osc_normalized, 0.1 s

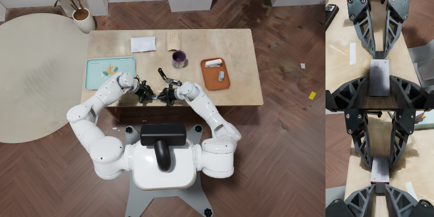R 404 22 10, 10 73 -67, 99 -13 1, 13. L 412 76 13, -8 -59 -80, -99 14 0, 30. Camera -39 -3 1189, 30 0 -95, -1 -100 -1

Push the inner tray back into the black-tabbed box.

[0.000, 0.000, 0.000, 0.000, 0.000, 0.000, 0.76, 0.000, 0.000, 0.000, 0.000, 0.000, 0.000, 0.49]
